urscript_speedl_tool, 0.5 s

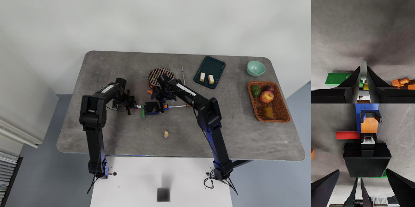R 0 926 512, -50 87 -3, 9 2 -100, 87. L -103 957 514, 50 87 4, -9 1 100, 9. Camera 979, 2 87 49, 100 -2 0

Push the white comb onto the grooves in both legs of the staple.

speedl(in_tool([-0.002, 0.002, 0.038, -0.01, 0.00, 0.00]), a=5) # right
rq_move(0) # right
speedl(in_tool([0.000, 0.000, 0.000, 0.00, 0.00, 0.00]), a=5) # left
rq_move(255) # left
